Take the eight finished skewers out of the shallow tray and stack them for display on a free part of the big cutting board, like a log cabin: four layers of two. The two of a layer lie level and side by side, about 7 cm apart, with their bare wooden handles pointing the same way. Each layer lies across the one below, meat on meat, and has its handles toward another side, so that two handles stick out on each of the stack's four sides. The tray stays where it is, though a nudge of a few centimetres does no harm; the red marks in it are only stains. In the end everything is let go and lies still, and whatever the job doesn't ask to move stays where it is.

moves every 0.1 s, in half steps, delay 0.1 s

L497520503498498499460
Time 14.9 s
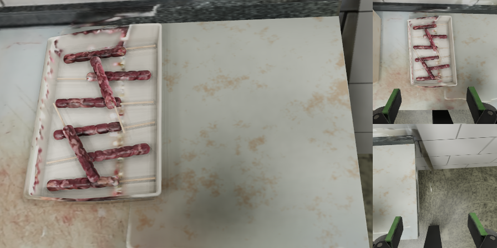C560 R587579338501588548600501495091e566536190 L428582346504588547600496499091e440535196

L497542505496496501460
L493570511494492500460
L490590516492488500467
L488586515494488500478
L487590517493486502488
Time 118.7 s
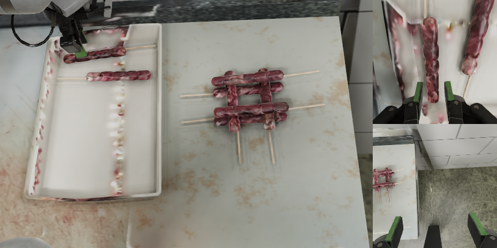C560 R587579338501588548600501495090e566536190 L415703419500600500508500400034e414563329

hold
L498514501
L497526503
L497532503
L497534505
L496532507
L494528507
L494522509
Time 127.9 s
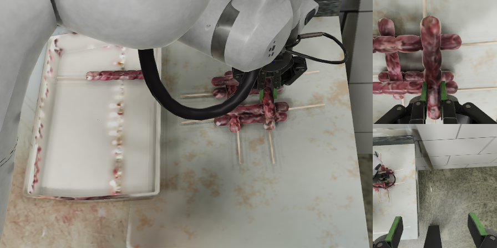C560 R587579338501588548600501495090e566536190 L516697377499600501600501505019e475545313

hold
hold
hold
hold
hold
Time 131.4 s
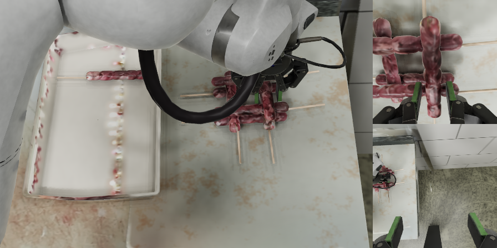C560 R587579338501588548600501495090e566536190 L516699377500600500600500504041e475546314

L498460499
L473440507498488501500
L445426512496476501500
L416434513493466502500
L394448511493458502500
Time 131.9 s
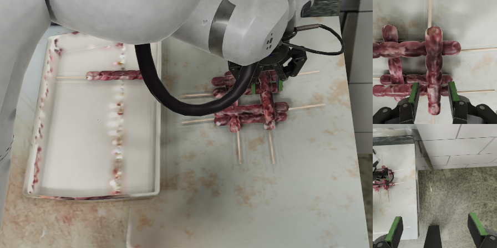C560 R587579338501588548600501495090e566536190 L513693382502600501599498511045e472544314

L401464500493460504500
L402474496493458504500
L406480496491456504500
L425480492491462502500
L422480496491458502500
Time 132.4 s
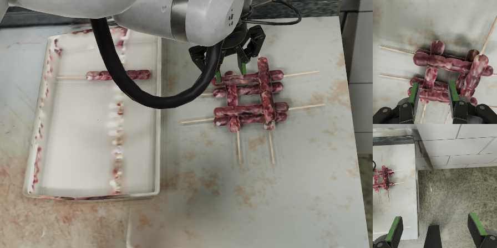C560 R587579338501588548600501495090e566536190 L497691387502600500595498531045e466540314

L418480499491454502500
L434480493493462502500
L427482495493458502500
L424482496491454502500
L440480492492462500500
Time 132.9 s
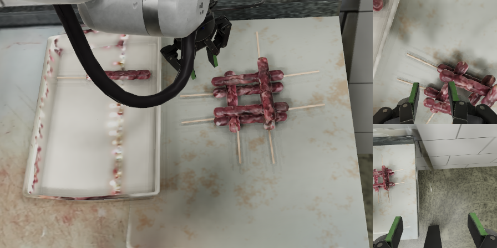C560 R587579338501588548600501495090e566536190 L484691391503600499585498553045e462540316

L433480496492460500500
L426480499492454500500
L443480495492462500500
L436480499492460500500
L432482505492456498500
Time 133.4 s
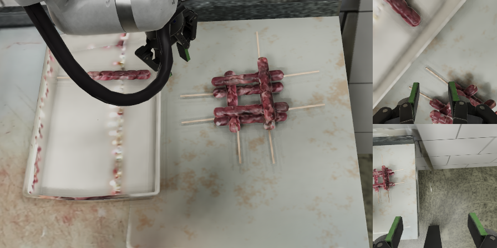C560 R587579338501588548600501495090e566536190 L470691394504600498571498571045e457540318

L448482501492462498500
L440482507492460498500
L433484511492456498500
L448486509492462498500
L439490513492460498500
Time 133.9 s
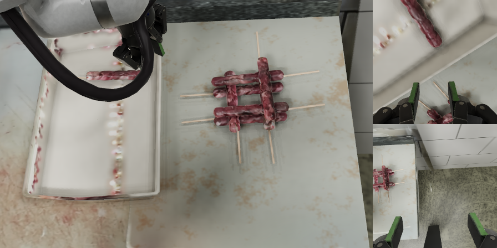C560 R587579338501588548600501495090e566536190 L458690397506600499553498585045e453540319

L434498515492458498500
L444500514492462498500
L438512516492462498500
L437522518492460498500
L443524518494464498500
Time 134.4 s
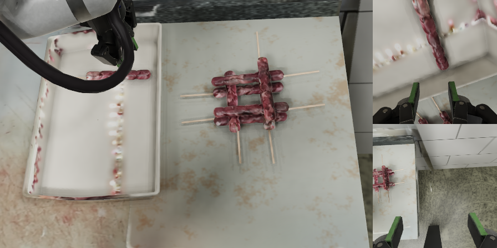C560 R587579338501588548600501495090e566536190 L445690400508600499533498594045e448541320

L452532516494468498500
L463536513494472498500
L472536513494474498500
L485526510494480498500
L492524508496484499500
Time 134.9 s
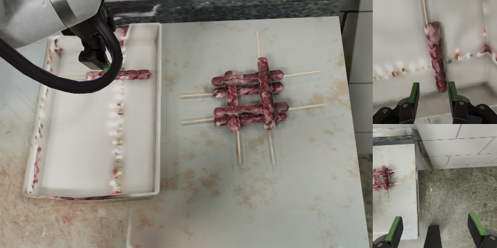C560 R587579338501588548600501495090e566536190 L436696403509600499517499599045e445546324

L498522508496486499500
L500520506496486499500
L501520504498486499500
L501514504498488499500
L503514505498490499500
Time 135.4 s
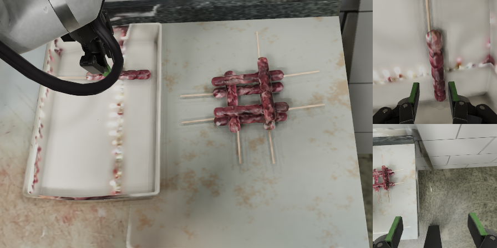C560 R587579338501588548600501495090e566536190 L434700403510600499512500599045e444549327

L502514507500492500500
L504518507500494500500
L505514505500494500500
L505510505500494500500
L505504505
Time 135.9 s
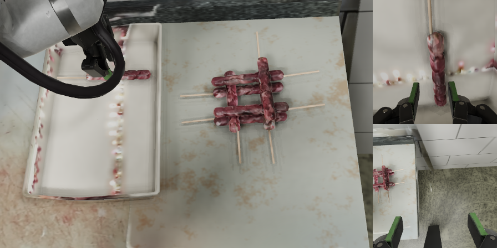C560 R587579338501588548600501495090e566536190 L434702403510599498510501599045e444551328

L504500507
L504500507
L503500505
hold
hold
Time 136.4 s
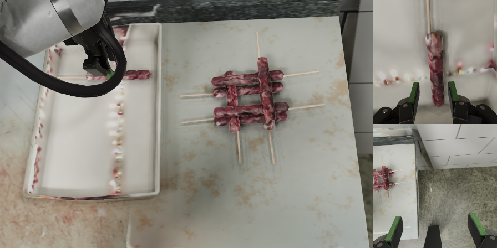C560 R587579338501588548600501495090e566536190 L435703404510599499508500600044e444552328

hold
hold
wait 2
L503514503500498508500
L505526505500496515500
L507532506501496519500
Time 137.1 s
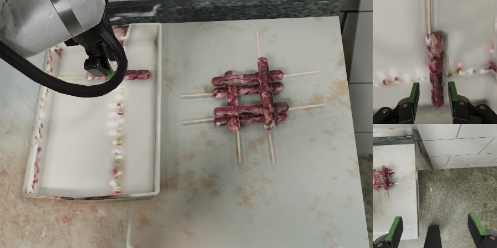C560 R587579338501588548600501495090e566536190 L435703404510600499506500600044e445553328

L503534505499498518500
L499530504500500516500
L493524504499500512500
L487518503499500510500
L485516502499502510500
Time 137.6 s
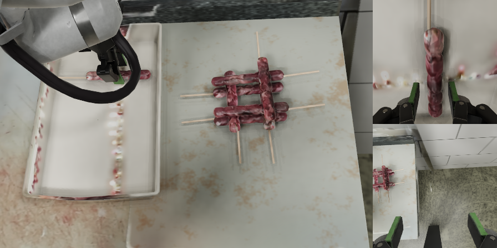C560 R587579338501588548600501495090e566536190 L437709404504600500503500600044e450557330

L487516503500502508500
L489516501498504508500
L492510500498504508500
L494506500498504506500
L494500500498502506500
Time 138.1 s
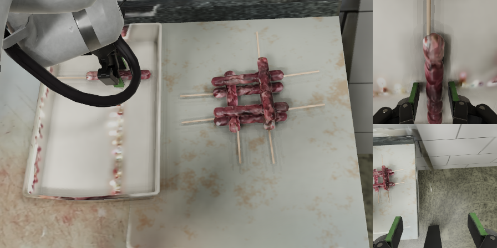C560 R587579338501588548600501495090e566536190 L436712405503600500503500600044e450560331

L494498500500502506500
L494498500500502506500
L494498498498504506500
L495498497498502506500
L497498497
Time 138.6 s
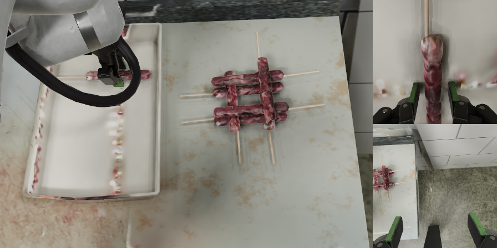C560 R587579338501588548600501495090e566536190 L436712405501600500503500600044e451560331

L497498497
L499500496
L497500495
L499500496
hold
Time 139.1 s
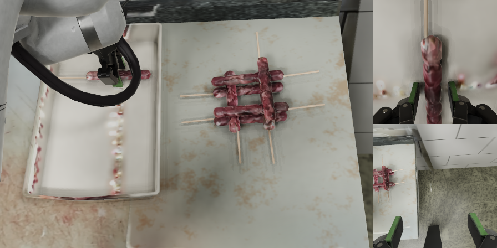C560 R587579338501588548600501495090e566536190 L435712405499600500504500600044e452560331

hold
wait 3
L501498496498500499460
L501498496498500499460
L501498496498500499460
L501496498501500498470
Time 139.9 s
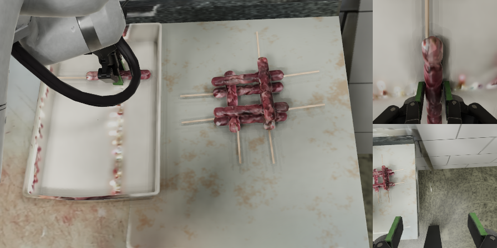C560 R587579338501588548600501495090e566536190 L435712405499600499504501600026e452560331

L500496500501500498479
L500496500501500498480
L500476500501500498480
L500456500
L501420498
L501388496
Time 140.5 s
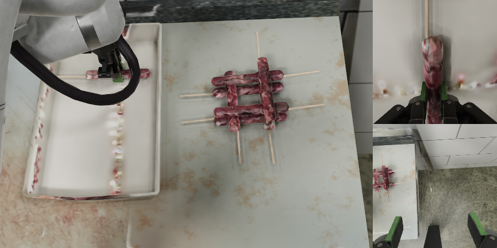C560 R587579338501588548600501495090e566536190 L435711405500600500504500600020e452558330

L511364490500512500490
L523354483500522500490
L549376470500534500490
L569404458498544499490
L558440460498538499490
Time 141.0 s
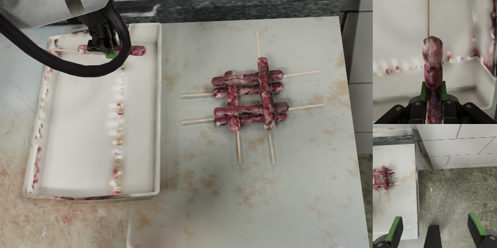C560 R587579338501588548600501495090e566536190 L438690406499600500513500599020e452545323

L562464461500542500490
L566476462500548500490
L574482464501554498490
L584482466503556497490
L584484471505558497490
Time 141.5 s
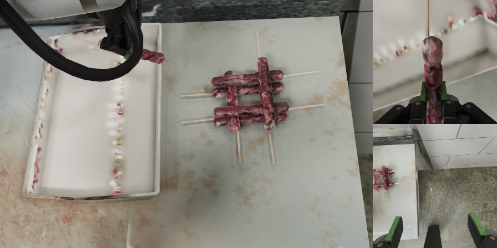C560 R587579338501588548600501495090e566536190 L451685399499600497539503592020e456539317

L582484472507558498490
L579486476507560498490
L578486478507560498490
L578486478507558498490
L578486479507558498490
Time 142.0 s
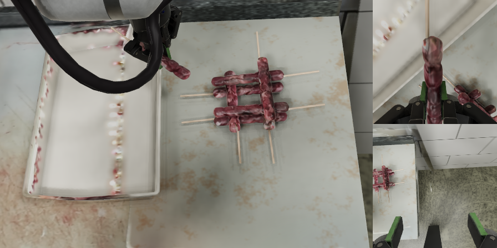C560 R587579338501588548600501495090e566536190 L466685392499600496568504573020e458536314

L578488478507558498490
L580490478507560496490
L582494479507560496490
L582498479507558496490
L585506477507558496490
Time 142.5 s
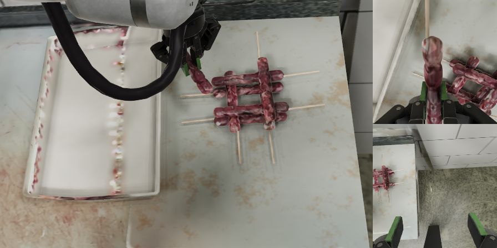C560 R587579338501588548600501495090e566536190 L481685387498600496589503546020e461535312

L584512479507556496490
L563512488507542496490
L551524495507536496490
L541532501507532498490
L536538504505530497490
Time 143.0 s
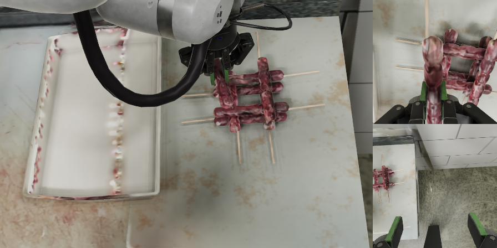C560 R587579338501588548600501495090e566536190 L493687381498600497598502520020e465536311

L529532508505522497490
L525530513505520495490
L521528520507518496490
L520528524507516496490
L520530524505516495490
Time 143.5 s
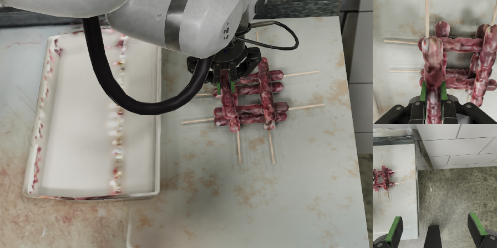C560 R587579338501588548600501495090e566536190 L496692379498600497600503509020e466538313

L520524524505512495490
L519524524505510495490
L516524525505506495490
L516524525505506495490
L516522525505506495490
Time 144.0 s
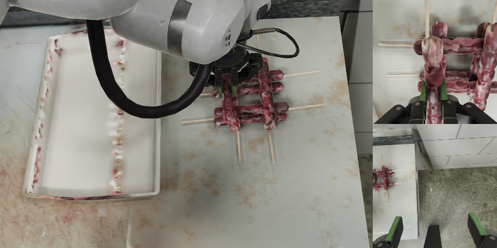C560 R587579338501588548600501495090e566536190 L496695378497600497600503506020e467541314

L516516525505506495490
L514512524505506495490
L515508523505506495490
L515508523505506495490
L515508523505504495490
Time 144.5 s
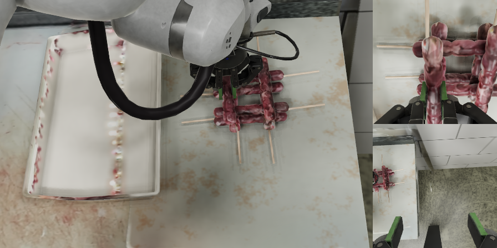C560 R587579338501588548600501495090e566536190 L497696379498600498600503505020e468542315

L513508520505504495490
L509506513
L505504505
hold
hold
